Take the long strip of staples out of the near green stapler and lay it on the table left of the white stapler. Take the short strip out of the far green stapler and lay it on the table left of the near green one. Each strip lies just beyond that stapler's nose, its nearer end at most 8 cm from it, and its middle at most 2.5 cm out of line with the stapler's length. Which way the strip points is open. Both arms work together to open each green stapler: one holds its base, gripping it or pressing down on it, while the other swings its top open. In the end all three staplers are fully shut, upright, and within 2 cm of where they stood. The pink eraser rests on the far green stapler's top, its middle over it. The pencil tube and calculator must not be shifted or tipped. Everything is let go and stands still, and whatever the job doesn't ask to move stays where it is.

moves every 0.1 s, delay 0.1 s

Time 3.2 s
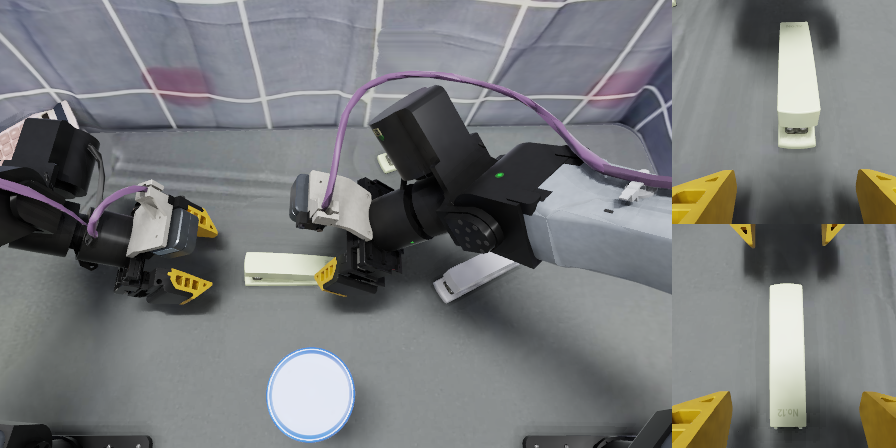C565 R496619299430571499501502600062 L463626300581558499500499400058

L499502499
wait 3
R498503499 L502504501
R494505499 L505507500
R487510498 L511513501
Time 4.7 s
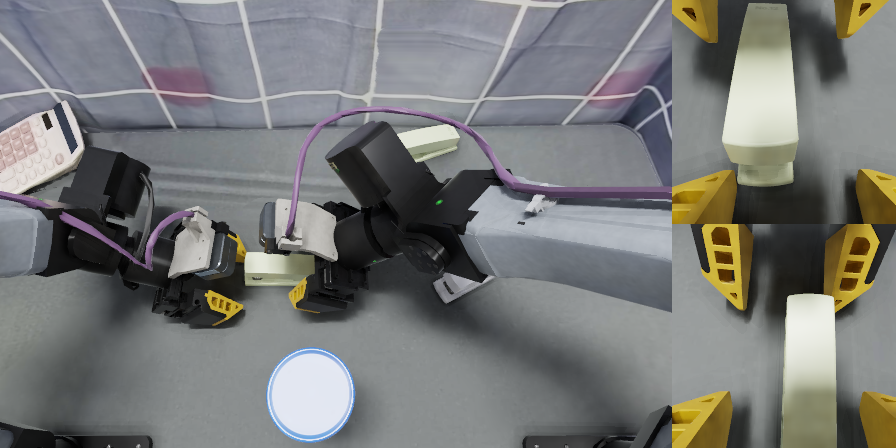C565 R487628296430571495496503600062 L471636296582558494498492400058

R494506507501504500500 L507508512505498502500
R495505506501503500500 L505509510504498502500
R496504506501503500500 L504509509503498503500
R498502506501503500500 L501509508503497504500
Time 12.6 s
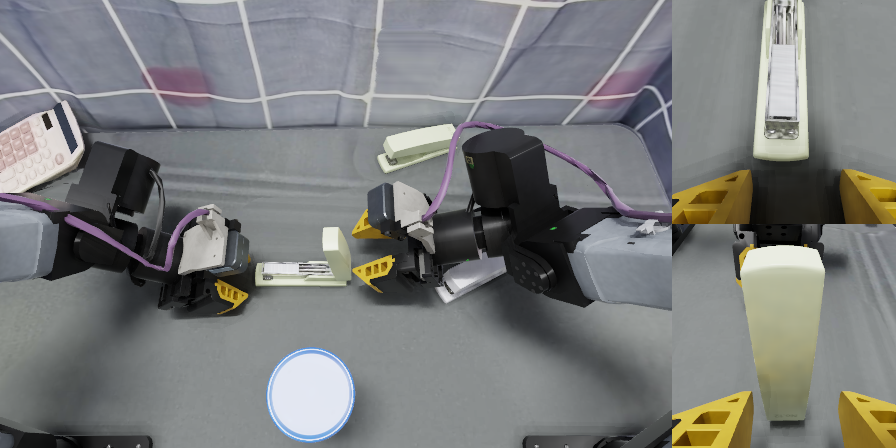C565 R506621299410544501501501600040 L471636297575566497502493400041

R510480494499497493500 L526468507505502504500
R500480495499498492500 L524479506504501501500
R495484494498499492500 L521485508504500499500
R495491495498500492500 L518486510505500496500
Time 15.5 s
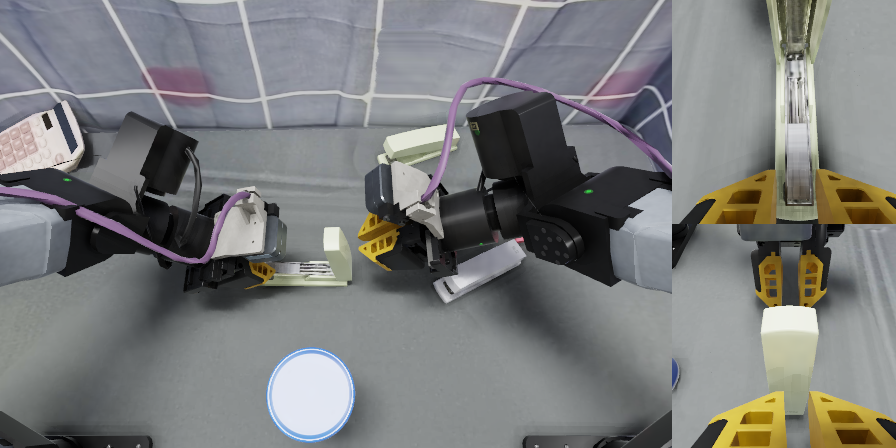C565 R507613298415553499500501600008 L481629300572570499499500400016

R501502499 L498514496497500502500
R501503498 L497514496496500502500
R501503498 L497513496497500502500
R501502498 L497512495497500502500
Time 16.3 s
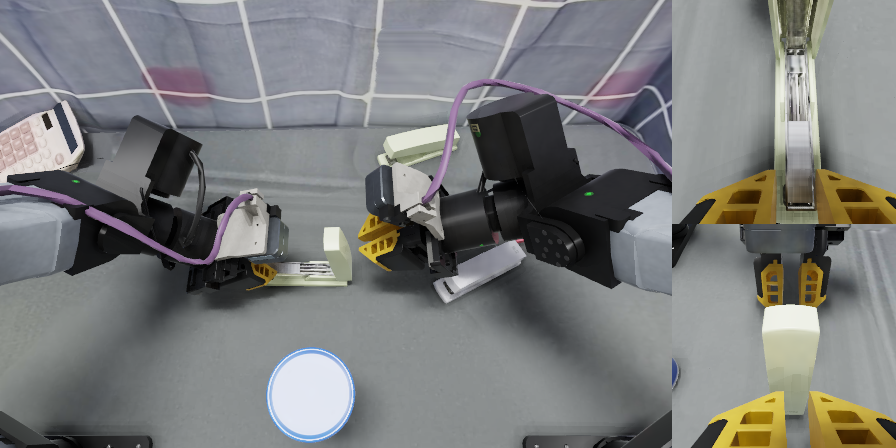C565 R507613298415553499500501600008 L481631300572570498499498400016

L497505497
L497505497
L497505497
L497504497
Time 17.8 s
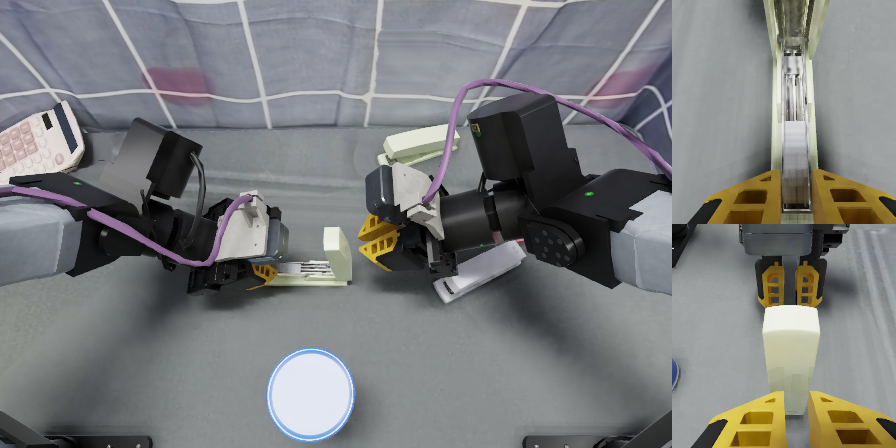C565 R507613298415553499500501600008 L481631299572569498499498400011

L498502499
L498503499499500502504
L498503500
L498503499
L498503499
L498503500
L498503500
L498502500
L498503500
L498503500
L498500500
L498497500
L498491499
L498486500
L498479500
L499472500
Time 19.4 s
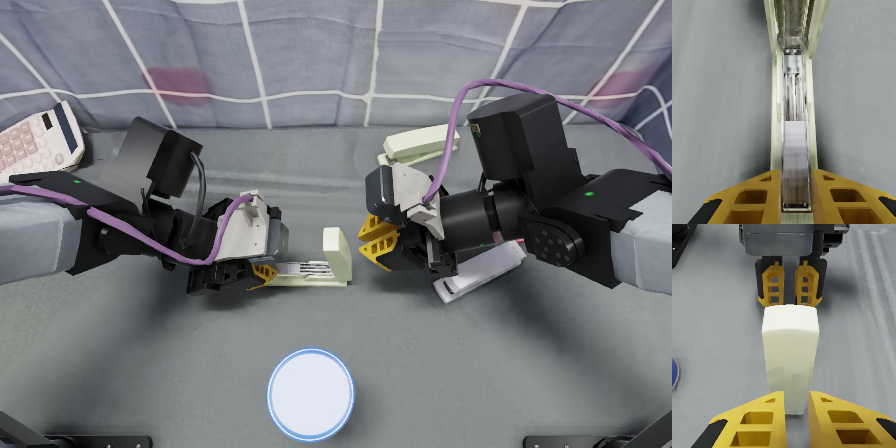C565 R507613298415553499500501600008 L481631299571570497499497400011

L501464501
L504457503503500498500
L510436505502497499500
L515418506500494501500
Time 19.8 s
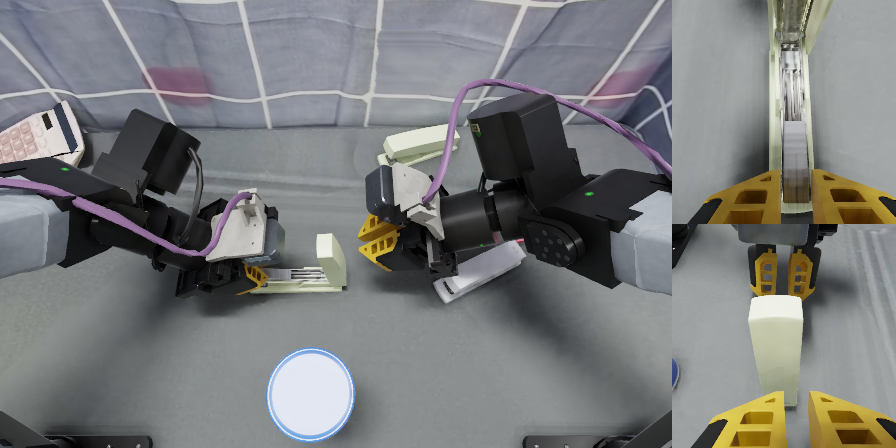C565 R507613298415553499500501600008 L478628297566575494500492400011

L521407503498486503500
L522406498495478505500
L521426490495470505500
L520443488496463505500
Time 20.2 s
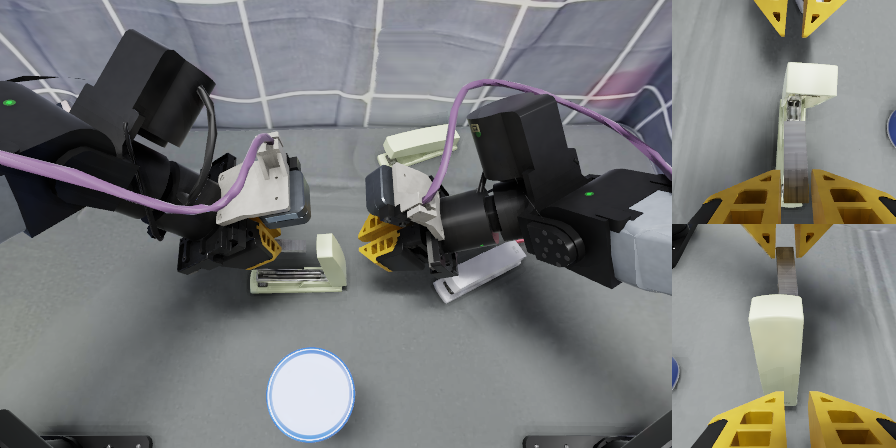C565 R507613298415553499500501600008 L485607298561580500511491401011

L520459490500459503500
L522462496504456501500
L524461504509454498500
L526459508512453496500
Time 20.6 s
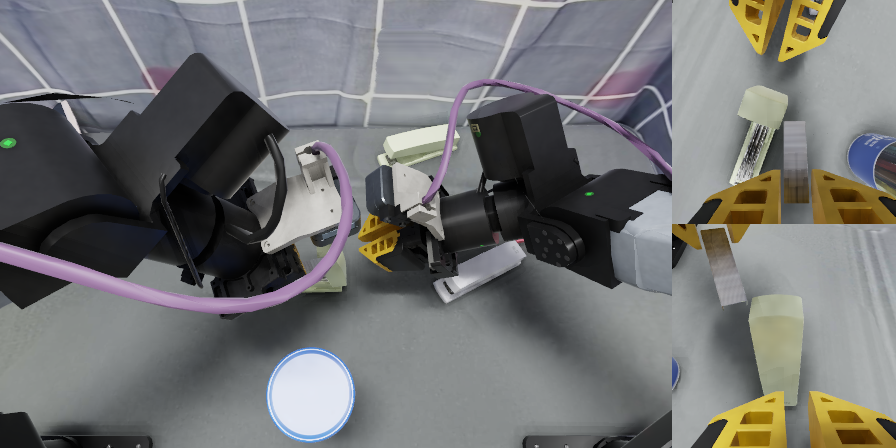C565 R507613298415553499500501600008 L492602288544589516546494411011

L527461509514453494500
L528467510513452495500
L526474508513452495500
L525476507513452494500
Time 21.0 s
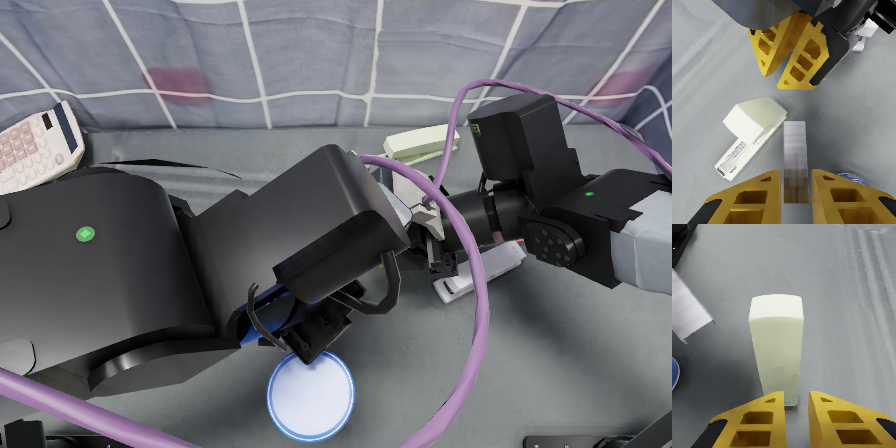C565 R507613298415553499500501600008 L500599285530588538571505430011

L523478505514453493500
L522480504515454493500
L522486502515454493500
L520492499516455493500
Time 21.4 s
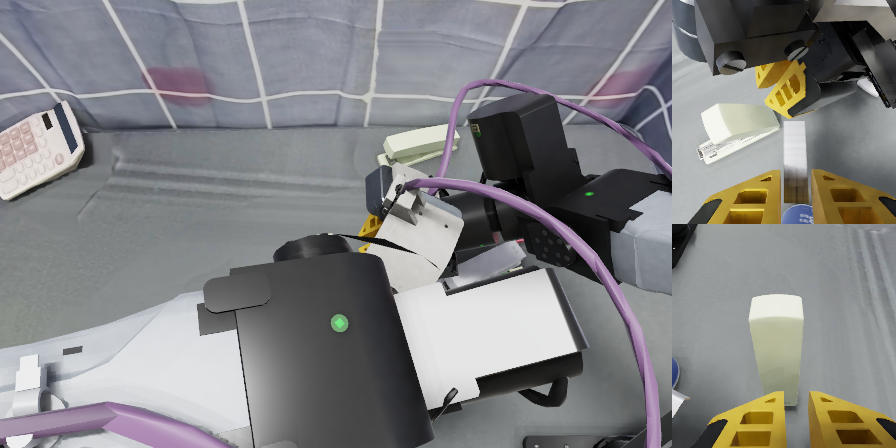C565 R507613298415553499500501600008 L509599283509583556592514464011

R499500500 L516507498517458491500
R497499500500501500500 L513520497518462490500
R492499500500501499500 L507528499517472489500
R487498500 L508530502517480487500
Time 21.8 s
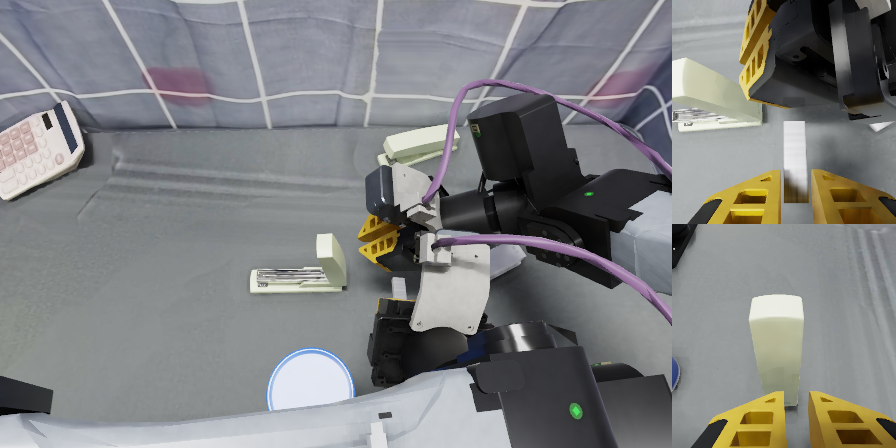C565 R507613297415553498499502600008 L517611279485573567599516504011

R481497503501501497500 L507526504515487486500
R478497507502503495500 L511525505513491485500
R474496512503503494500 L514524506510494486500
R471494513503503494500 L514528504506496488500
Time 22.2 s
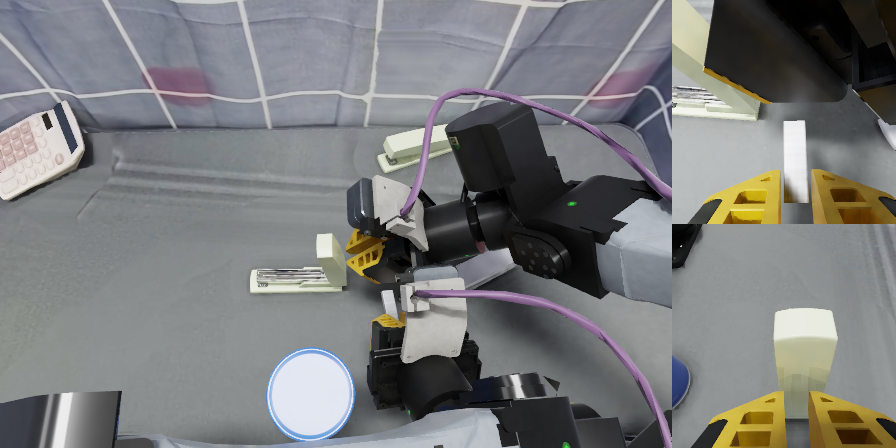C565 R503615295418557497498503600008 L515619280483565574599510514011

R469493513502503495500 L512531502502497491500
R468493511502502496500 L511533500499497493500
R472502512502503494500 L511523501499498493500
R476512512500504491500 L512514502500498491500
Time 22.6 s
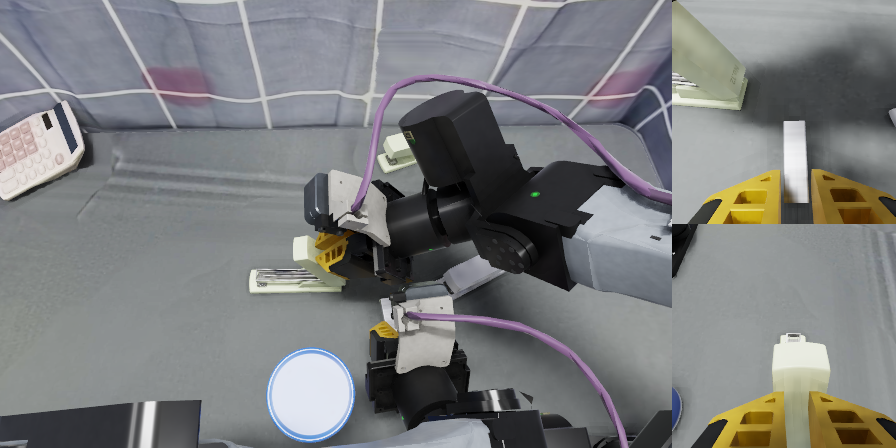C565 R495612295420560497497501600008 L516629280483562576599508515011

R478516512500504490500 L511509502500498492500
R479515512501504490500 L511509502500498493500
R480515512502504491500 L510508502500498494500
R481517512502504491500 L508507501500498494500
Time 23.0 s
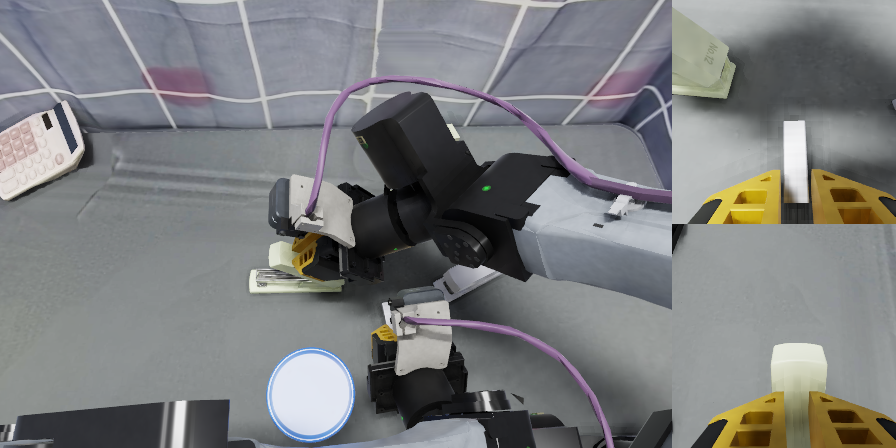C565 R489615295425566495497503600008 L517634280485563576599505515011

R482518512502504491500 L507505501500498494500
R482520512502504491500 L507504502500499494500
R484520512503504491500 L508503502500499495500
R485521511503504491500 L508502502500499495500
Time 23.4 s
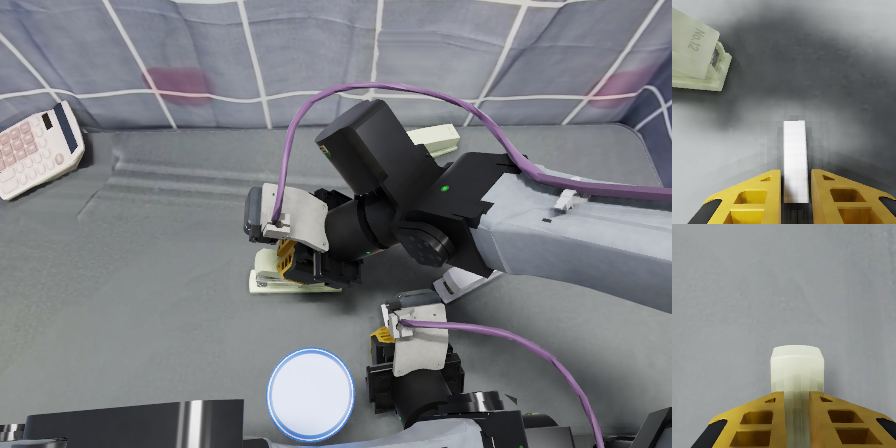C565 R484620295430571496497503600008 L516636280485563576599504516011

R487520512503504492500 L509500502500499495500
R489519512502504493500 L508499502500499495500
R491516512502503494500 L507498502500499496500
R491514511502503496500 L507498502500499496500
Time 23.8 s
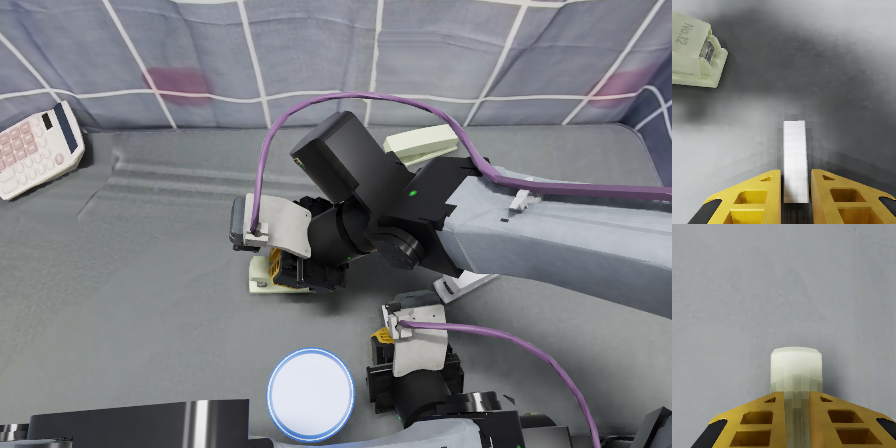C565 R482625295434575496498504600008 L517637280486563576599503516011

R492511510503503497500 L507498502500499496500
R492509510503503498500 L507498502500499496500
R492508511503503498500 L506497501500499497500
R493507511503502498500 L505497501
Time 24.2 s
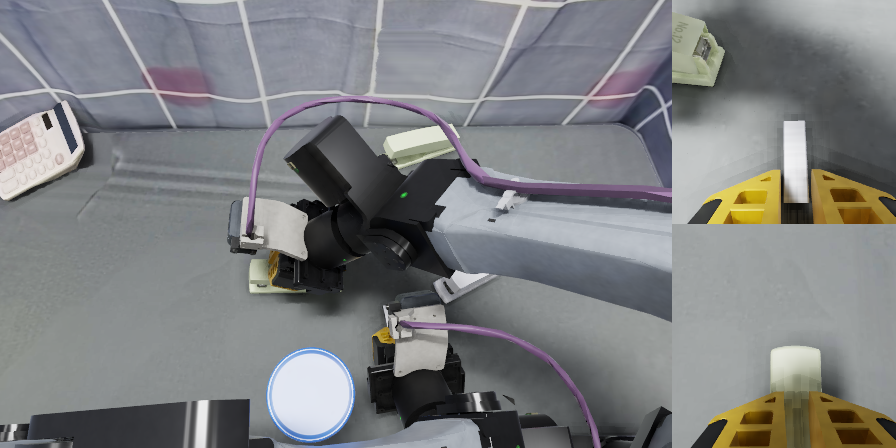C565 R481626295435576496498504600008 L517637280486563576599502516011

R493507511503502499500 L505497501
R493506511503502499500 L503497501
R493506511503502499500 L501498501
R494505510503502499500
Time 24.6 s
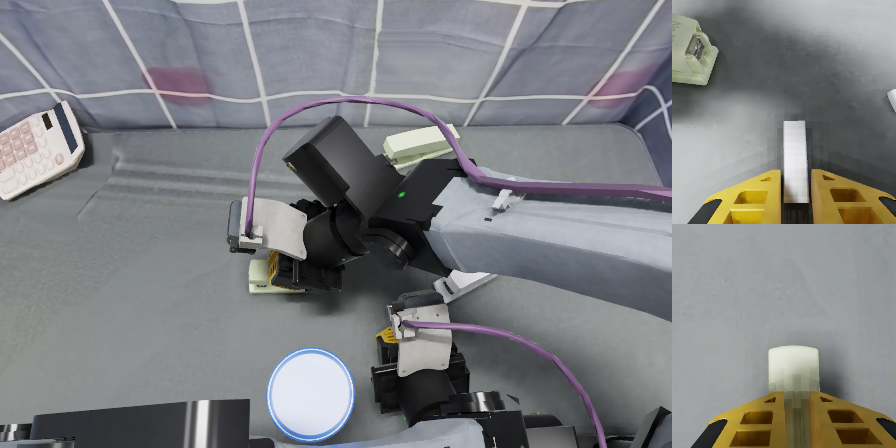C565 R481626296436577497499503600008 L519637280487563576599500516011

R496505507
R498505504
R500505502
R501505500
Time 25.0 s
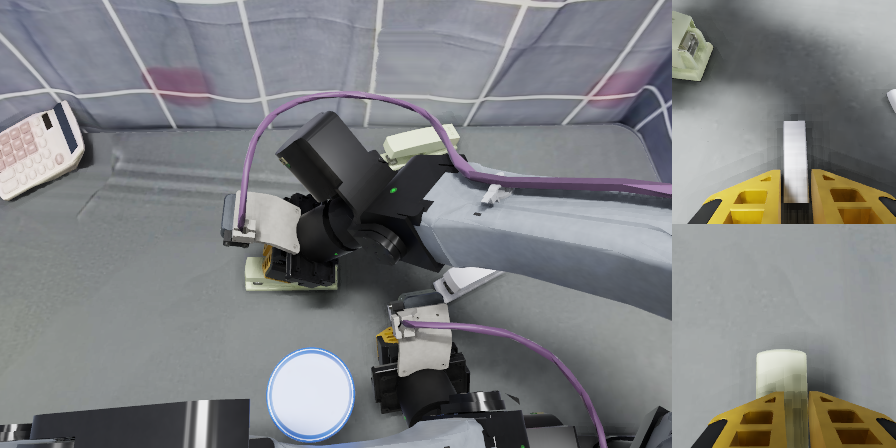C565 R479626298435576499500501600008 L519637280487563576599500516011

R502505499
R502505499
R502505499
R503496499499500499540 L500499500500500500540
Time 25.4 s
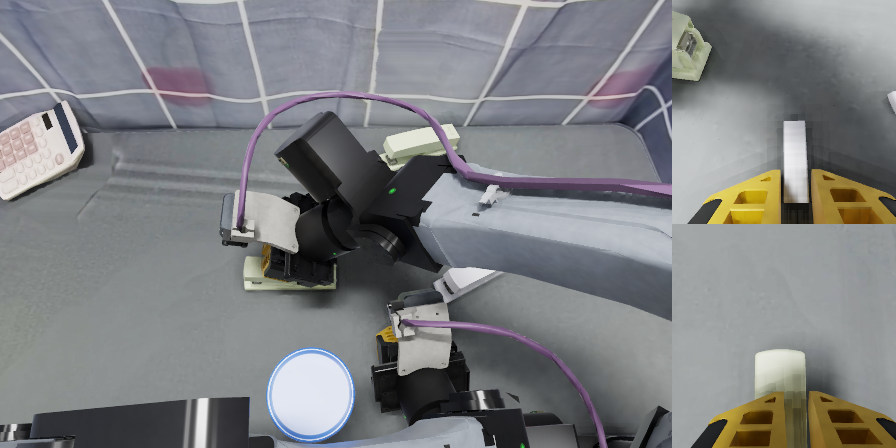C565 R479626298435576500500500600008 L519637280487563576599500517011

R503487499499500499540 L500499500500500500540
R520477508504498500524 L500499500500500500531
R535467517509496501500 L500500500500500500508
R553468528517494504500 L500490500
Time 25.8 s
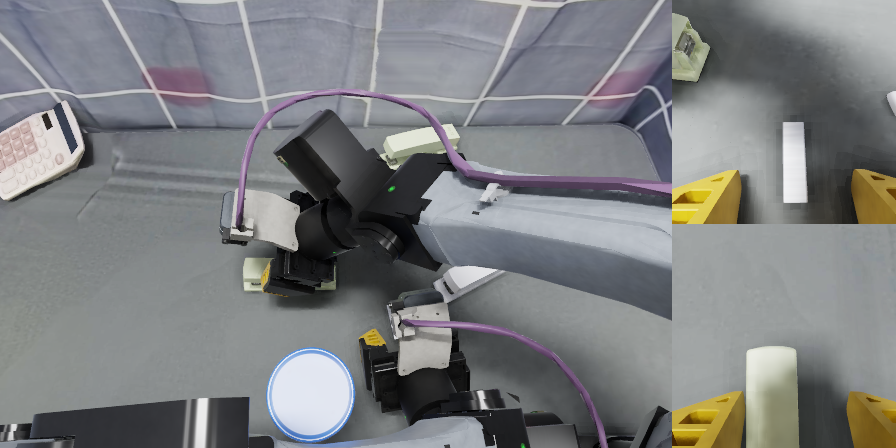C565 R480626300437577501500499600049 L519637280487563576599500517055

R567472538522493506500 L500481500
R572481537525490507500 L499456502500501500500
R566486535528487509500 L497434504500503501500
R560485535530484510500 L494413509500506500500
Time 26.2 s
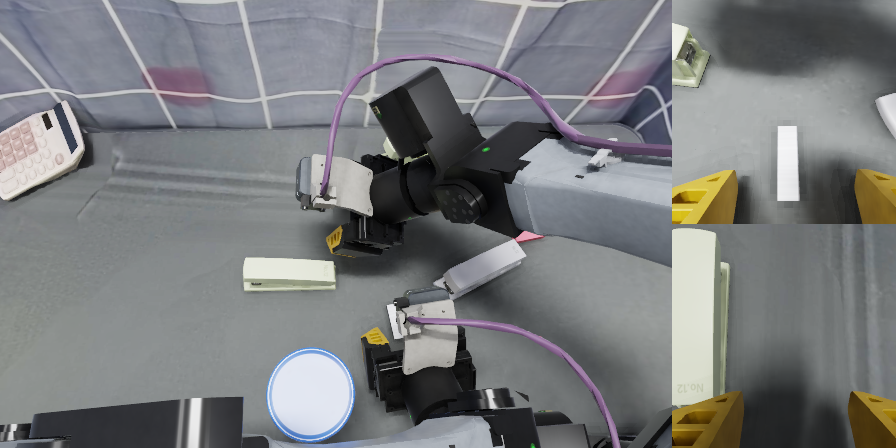C565 R502624313438577514501483599050 L520633280487564576599500517057

R557480536533483512500 L493399513500510500500
R554476538535483512500 L489403522501517501500
R555476537535482512500 L487414529502523503500
R548478532533482511500 L486446538503530504500
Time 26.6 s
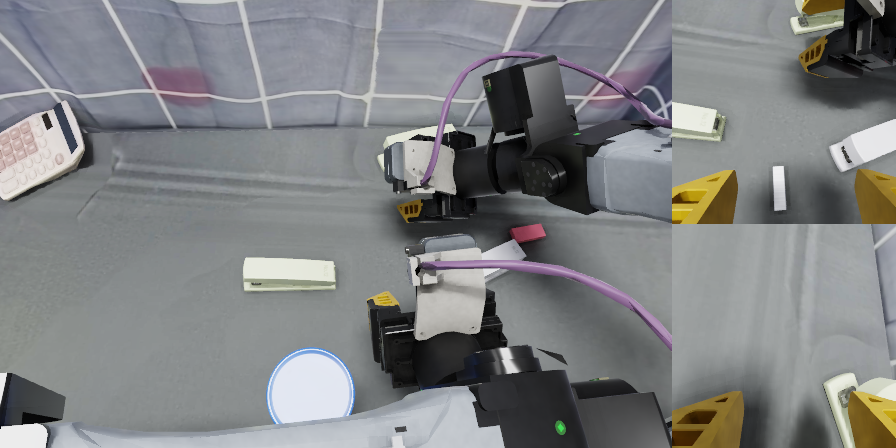C565 R527626329433568529496457590050 L519603287498564577600496506057

R543483527530483510500 L490474544503536503500
R528487516523484508500 L497500546503541502500
R516484511519486507500 L510507547504545498500
R504479506515489507500 L519509547505547493500
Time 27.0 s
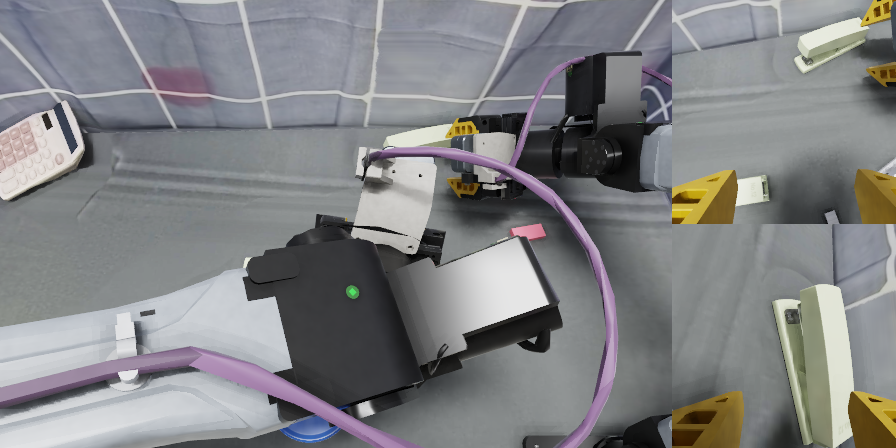C565 R540627337428560535492442581050 L508602300510567574598505483057

R498477504512491506500 L524506546506549489500
R496479501509493506500 L526504546508550487500
R496481500507494505500 L526503544509551485500
R497481501506495505500 L527505543510552485500
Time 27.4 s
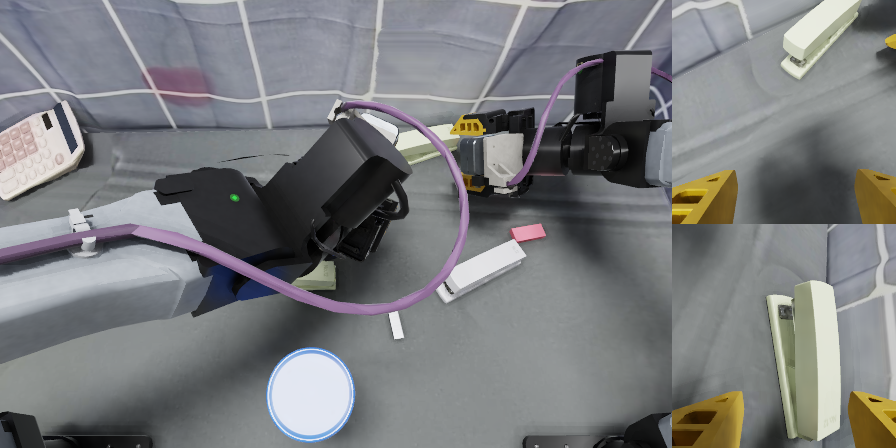C565 R541626338426557535488437577050 L505613317534572561586502450057

R498482501506496505500 L526515542510552487500
R498484500505496505500 L523521534510550489500
R499487500503498503500 L523515530510547488500
R500489500503499502500 L527494523513539486500
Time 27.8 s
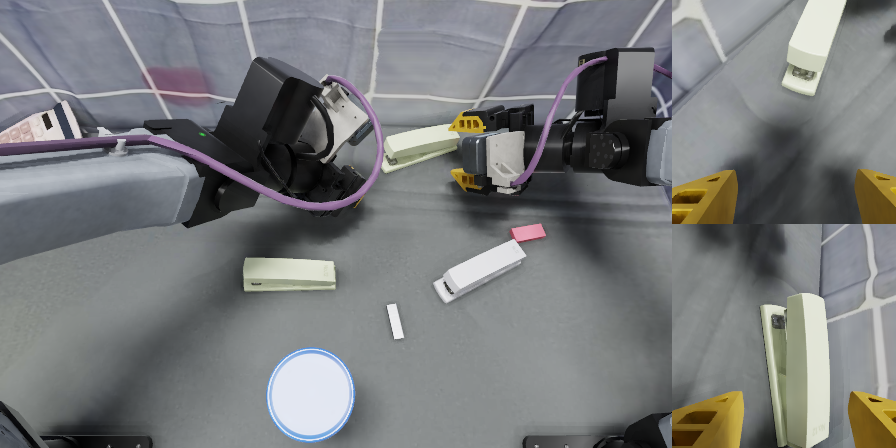C565 R540624338423553534487434574050 L503627332556572540563494422057

R500491501 L528481518514531486500
R501493500 L525476507513522488500
R501494501 L522478502511516490500
R501496501 L517483501509511491500
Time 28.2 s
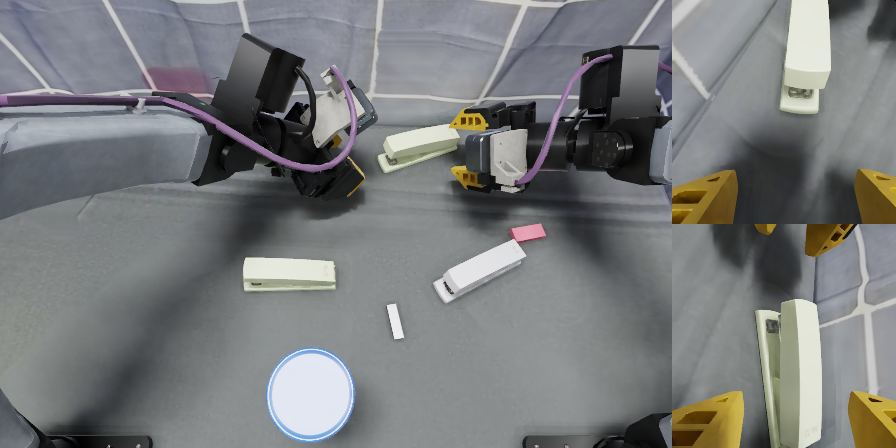C565 R540622338421551535488433573050 L506628337569567527542494409057

L515484502508508492500
L514485503507507492500
L514485504507506492500
L512487505507505493500
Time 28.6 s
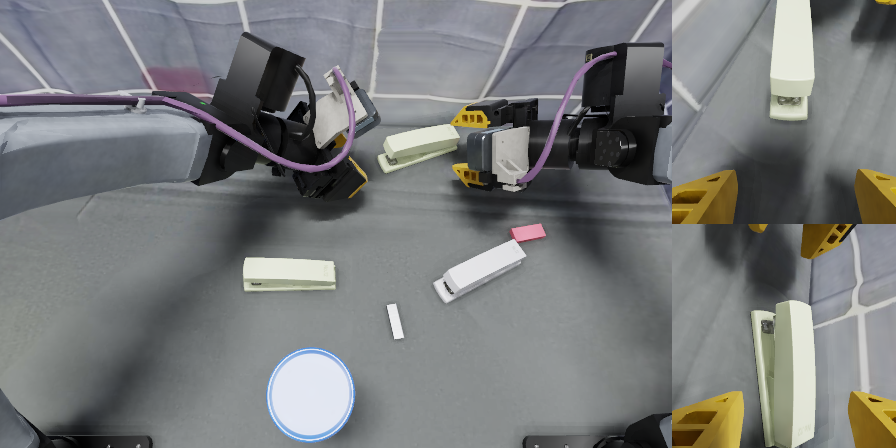C565 R540621338421551535488432572050 L507627336571565526539494408057

L509489505506503495500
L506492504505502497500
L504495503503501498500
L502497501
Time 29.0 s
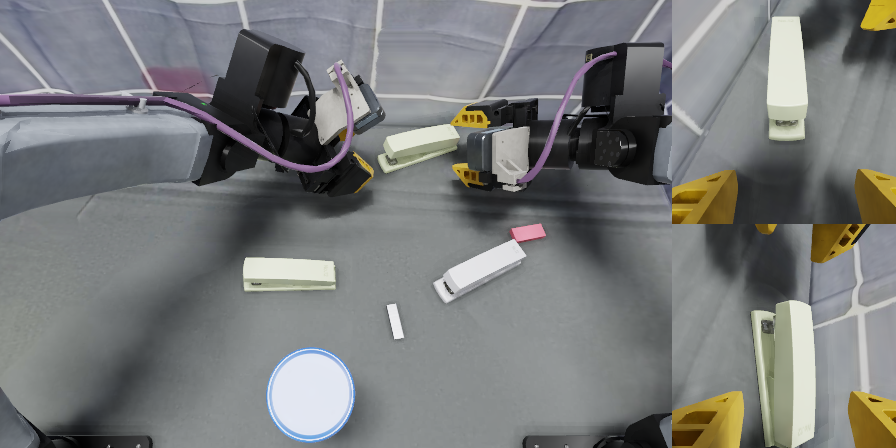C565 R540621338421551535488432572050 L510625338575560526535497406057

hold
hold
hold
hold
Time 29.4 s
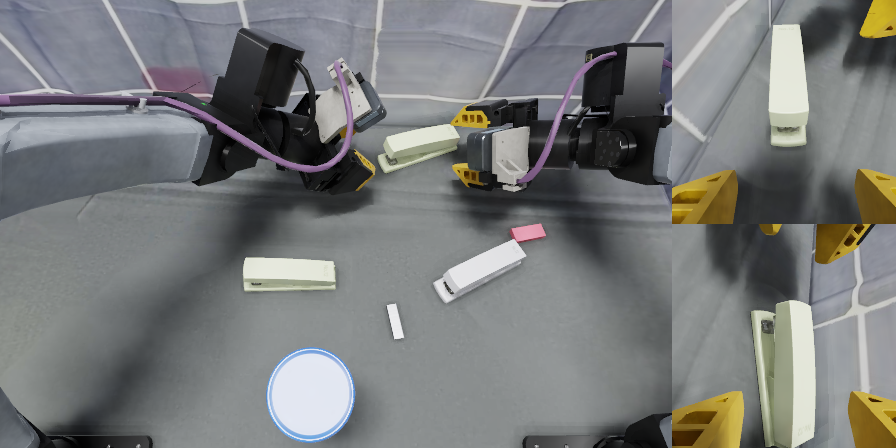C565 R540621338421551535488432572050 L510624338576559526535498406057

R498503502 L502504501
R496505504499499500500 L504508502
R492510509499498501500 L509515505
R488515513499497502500 L513520507
R486522514497496502500 L516520508
R483527510495496502500 L517518507
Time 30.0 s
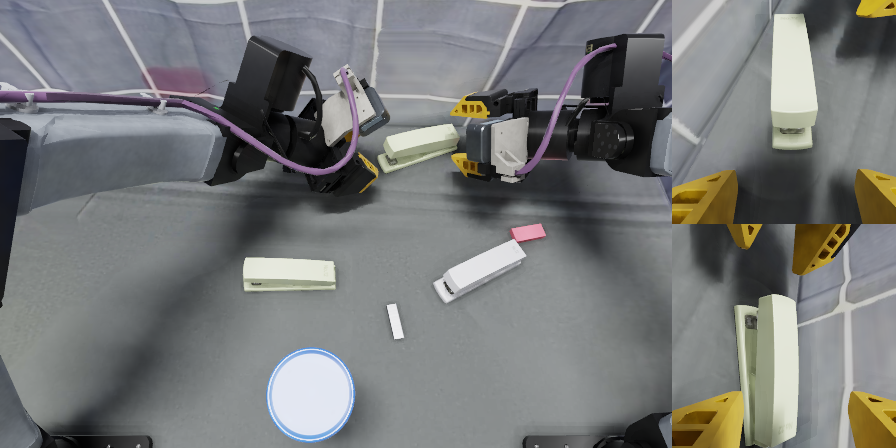C565 R540621342421550536488430570050 L512629339576560525534497406057

R481524506495496502500 L515513508
R481520505496496502500 L513511508501497500500
R483518504496498502500 L510509508501497500500
R485518503496498502500 L509510507500497500500
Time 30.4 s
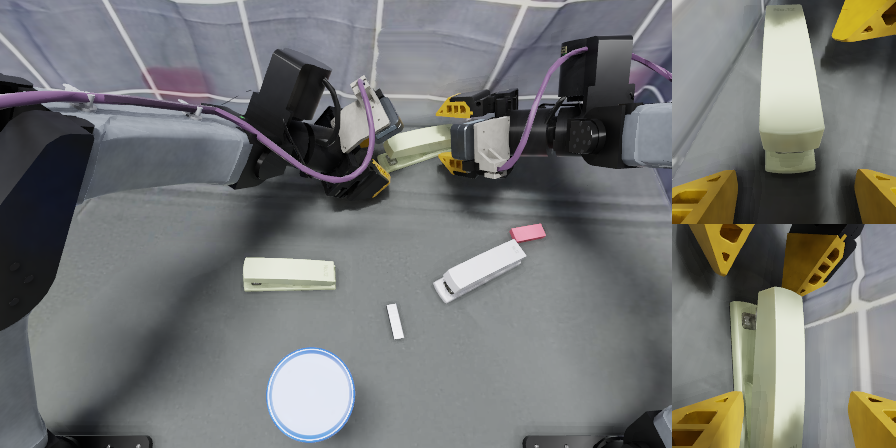C565 R536625346420550534486430570050 L517634341577559524532497405057

R486519502495499502500 L508509506500497501500
R487520502495499501500 L507509505500497501500
R488519501495500501500 L506507504500497501500
R489518501495500501500 L505507504500497501500
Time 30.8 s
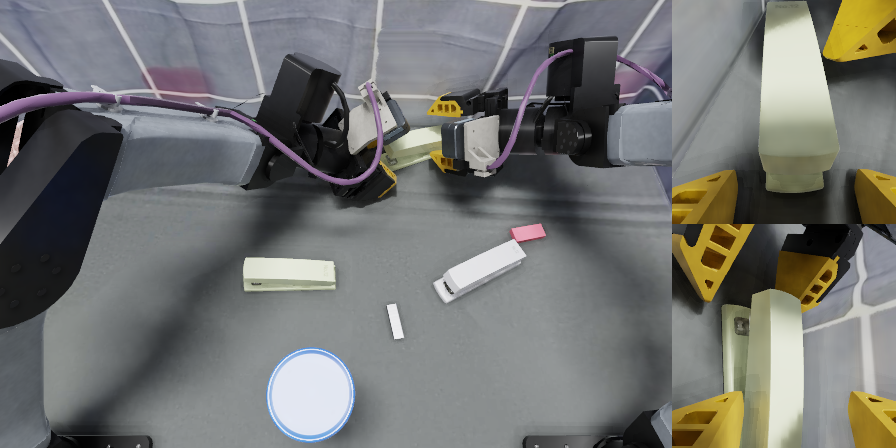C565 R533627347419549534486429569050 L519637342577559525532497405057

R490518501495500501500 L504506504500497501500
R492519500494500500500 L503506504500497501500
R493518499494500500500 L502504502500497501500
R493517498494500500500 L502504502500497501500
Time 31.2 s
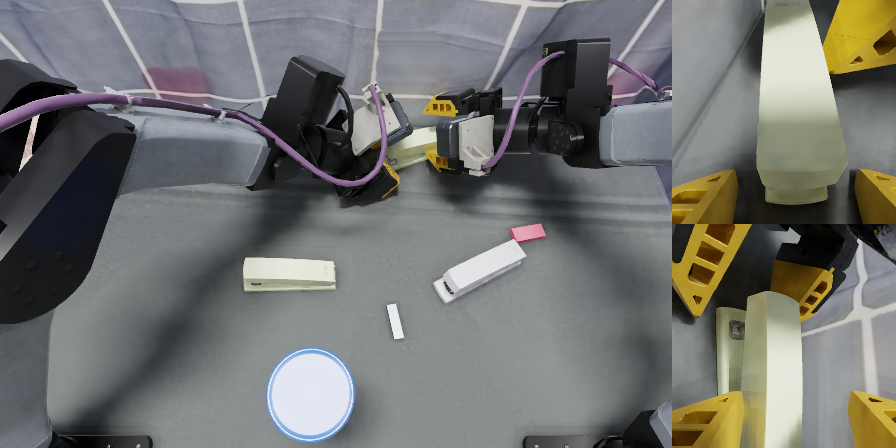C565 R532627348419548534487429569050 L520638342577559525533497405057

R494517498494500500500 L501503502500497501500
R494517498494500500500 L501503502499497501500
R494517498494500500500 L500503502499497501500
R495515497495500499500 L500503501499497501500
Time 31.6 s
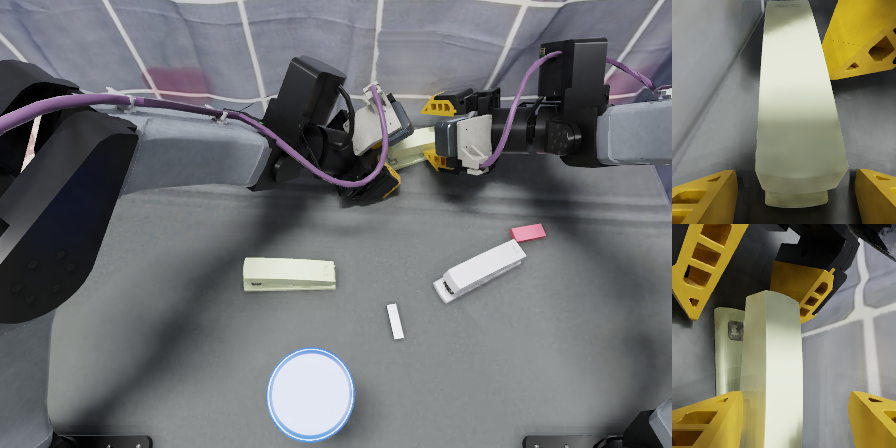C565 R532628348419548533487430570050 L521638343577559525533498406057

R497509498497500499500 L500503501499497501500
R499503500 L500503500
L500502500
L499502500
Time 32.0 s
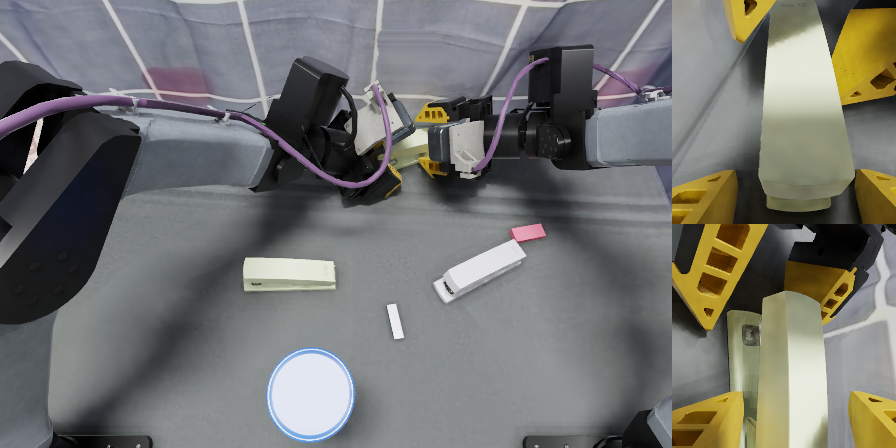C565 R531631348419550531486432572050 L521638343576559527535498406057

L499502499
L499502499
L499502499
L499502499
L499502499
L499502499
L499502499
L499502499
L499502499
L499502499
L499502499
L499502499
L499502499
L499502499
L499502499
R501501499500500500480 L499503499500500500469
R501501499500500500480 L499504499500500500469
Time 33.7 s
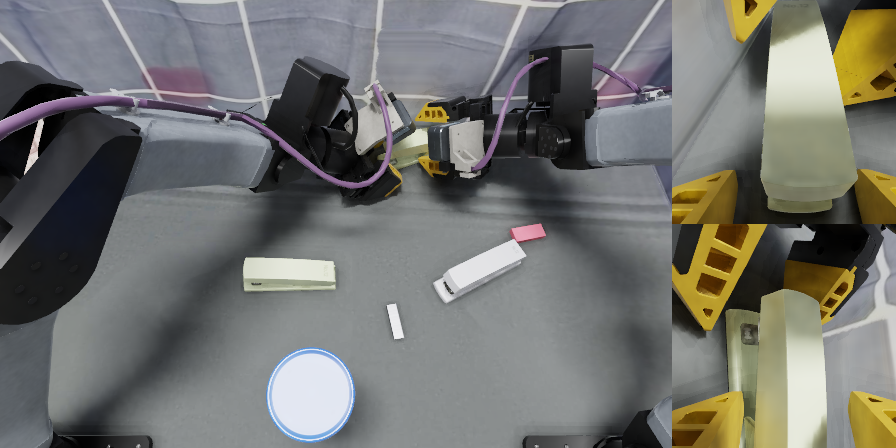C565 R531631348419550531486432572046 L521638343576559527536498407050

R500500499500500500488 L499504499500500500483
L499504498499500501495
L499504498499500501495
L499504498499500501495
R501500499500500500507 L499504498499500501505
L499504498
L499504498
L499504498
L499503498
L499504498
L499503499
L499503498
L499503498
L499503499
L499503499
L499503499
L499503499
L499503499
L499503499
L499503499
R501498499499503501509 L499503499
R501496500497506503500 L499503499
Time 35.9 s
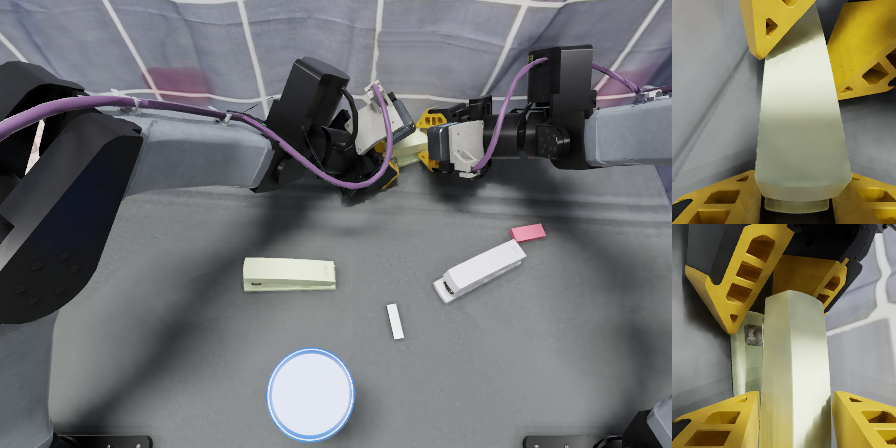C565 R531631348419550532487432572033 L521638343576559528536498407032

R504490501493513505500 L499503499
R507484503488520507500 L499503499
R511478506480527509500 L498503499
R514473510475531511500 L496503501
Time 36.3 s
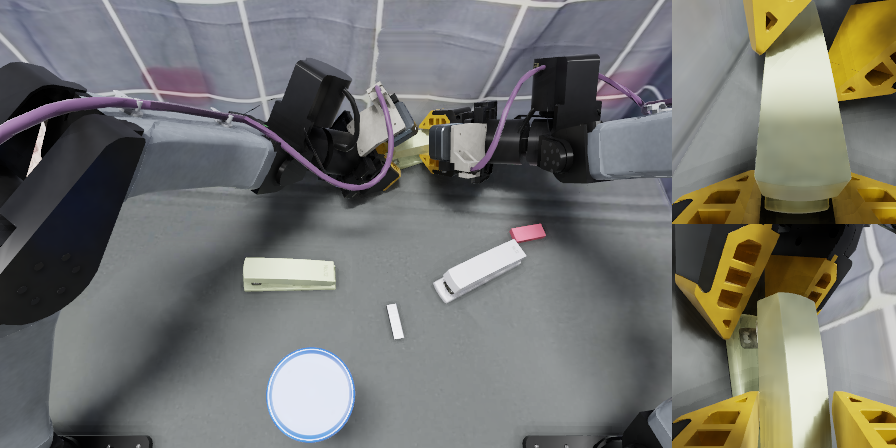C565 R532631346421549537497436577033 L522638343576559527534498406032

R517472515471531510500 L496503501
R520471517469530509500 L497502500
R522473517469525507500 L498502499
R524473519470521506500 L498502499
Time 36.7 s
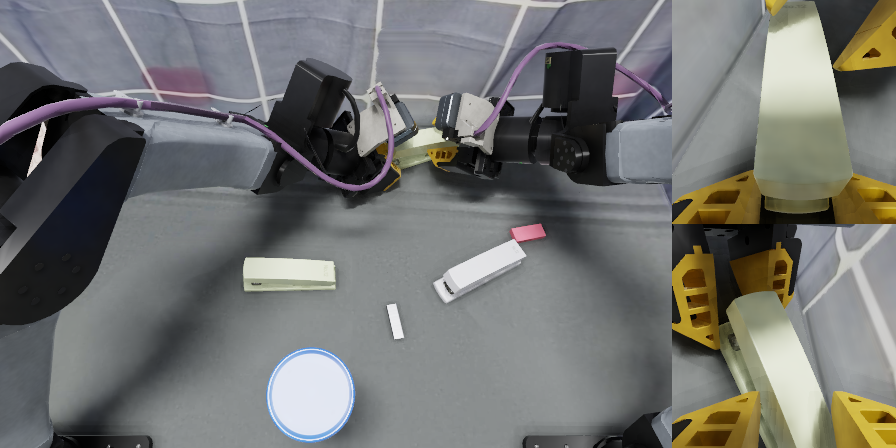C565 R535628346427555541522462590032 L522638343576559527534498406032

R522476516476515505500 L498502499
R517481510482511503500 L498502499
R509489504488507502500 L498502499
R504492502492504502500 L498502499
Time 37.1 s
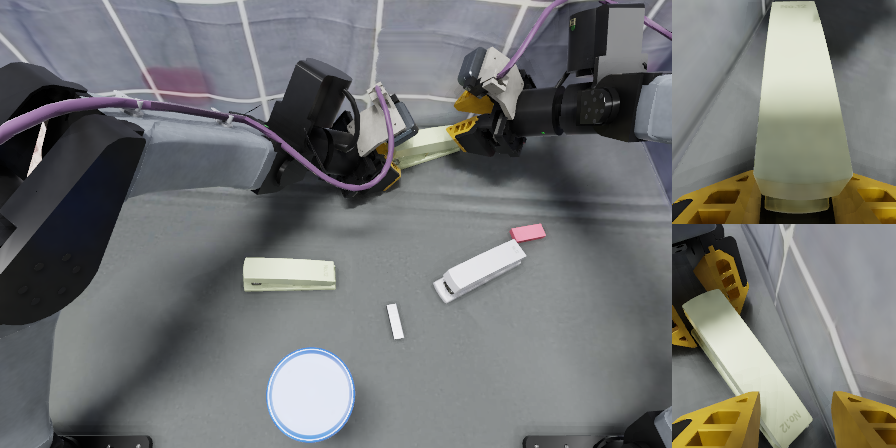C565 R541624349431562538535483592032 L522638343576559527534498406032

R502490506497503502500 L498502499
R502487510500503502500 L499502499
R502485512502503502500
R502485513502503502500
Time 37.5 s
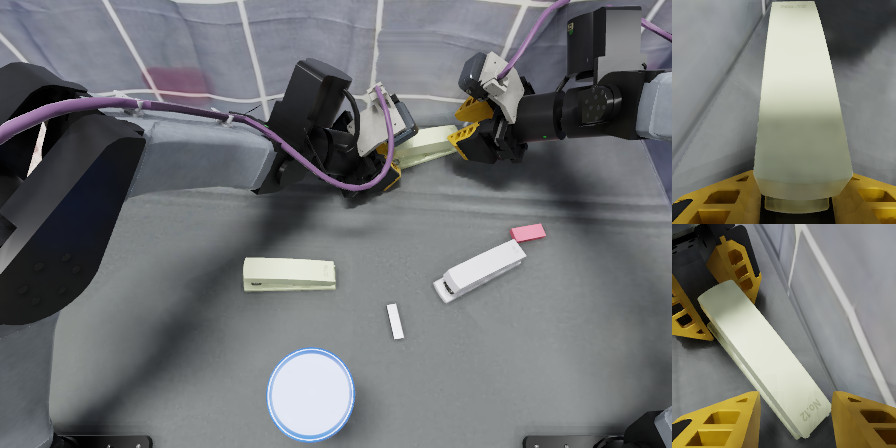C565 R541625347431564534536490593032 L522638343576559527534498406032

R501487511502502501500
R501491507
R500496502
hold
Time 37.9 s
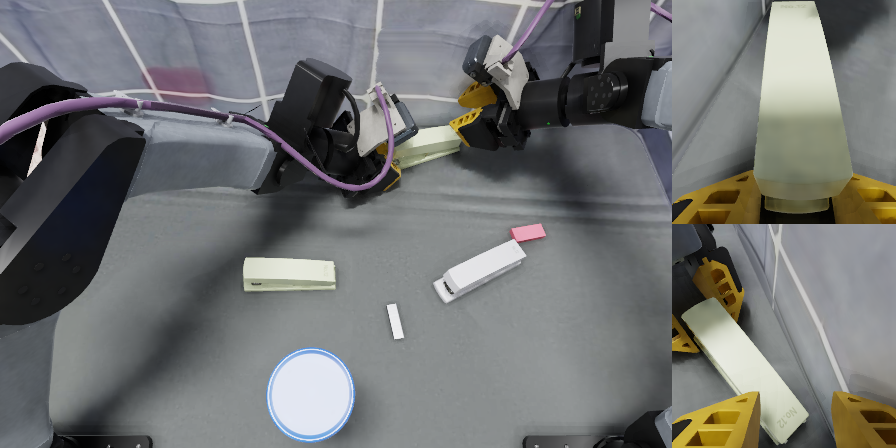C565 R542621350431563537538489592032 L522638343576559527534498406032

hold
hold
hold
R498500499504497500514
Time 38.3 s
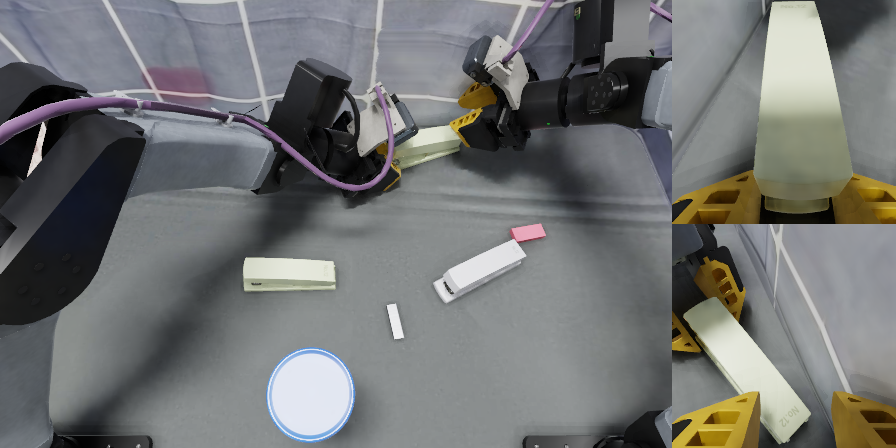C565 R542621349431563536539489592032 L522638343576559527534498406032

R497501498506494499514
R492503493513488498508
R488505489520481497500
R484507485525475497500
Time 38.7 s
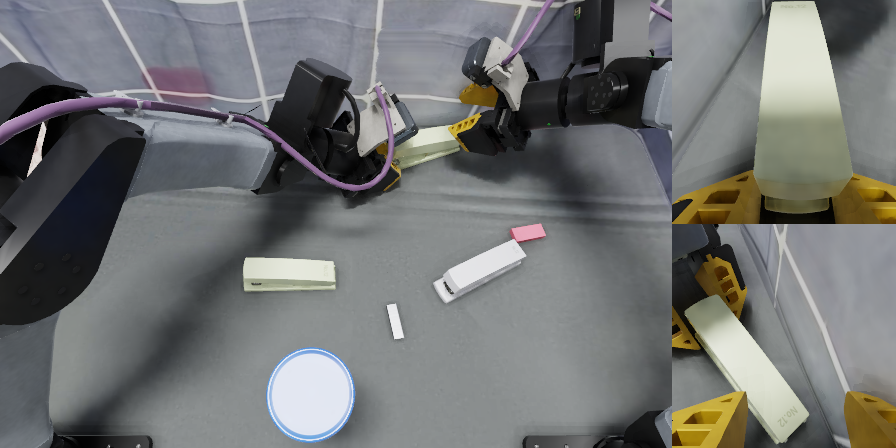C565 R542622349431562536535485593046 L522638343576559527534498406032

R482508483528472496500
R480508483530470496500
R477510483531469496500
R475514485526473497500
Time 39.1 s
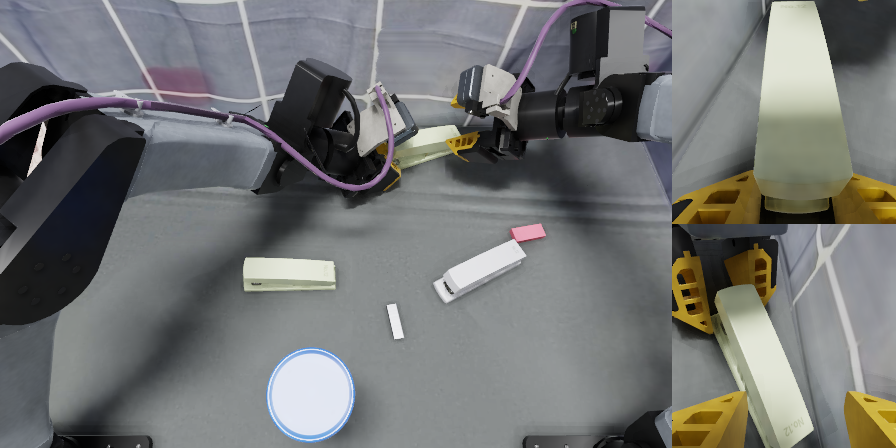C565 R540623347426558534513463592046 L522638343576559527534498406032

R475519488520477498500
R479523492513484499500
R482524495507489500500
R485520497505493501500
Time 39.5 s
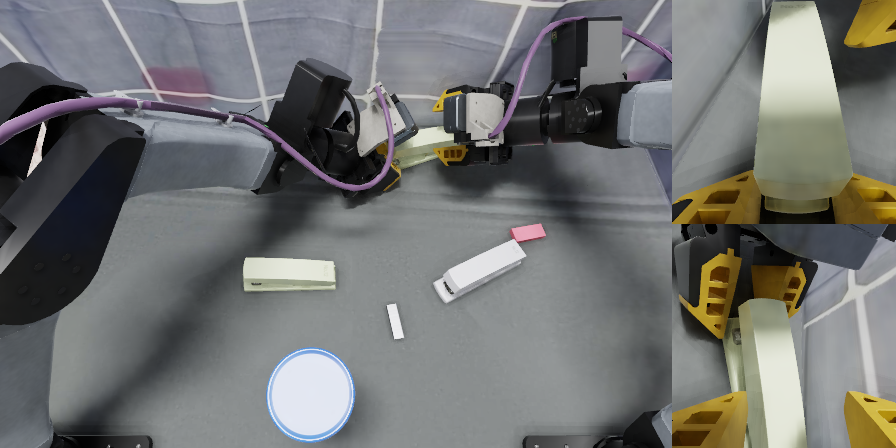C565 R535625346422555530495447585046 L522638343576559527534498406032

R486517498504494501500
R486514498503495502500
R487514498502495502500
R488513498502496501500
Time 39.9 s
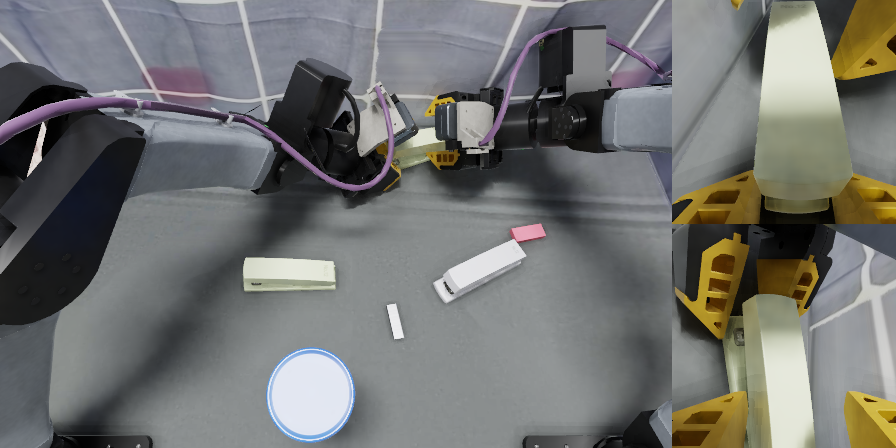C565 R533628347422555530493445583046 L522638343576559527534498406032

R488511498502496501500
R489508498502496501500
R490507498502496501500
R491508498502497501500
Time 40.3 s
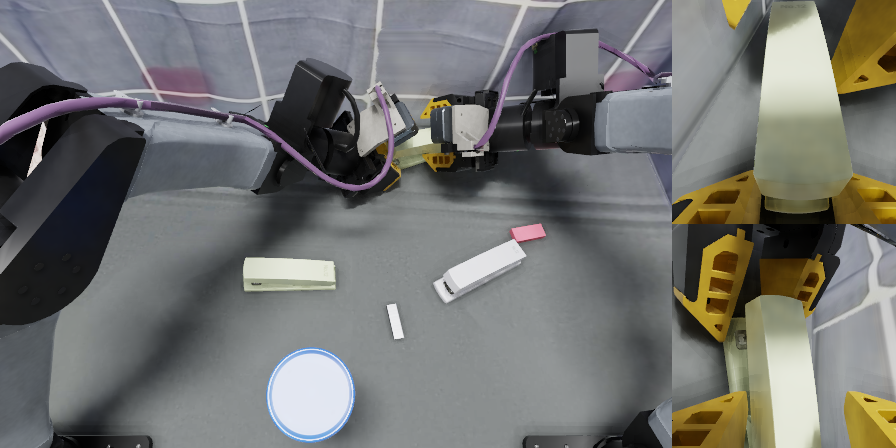C565 R532629347421555529493445583046 L522638343576559527534498406032

R492507498502497501500
R492507498502497501500
R493507497501497501500
R495505497
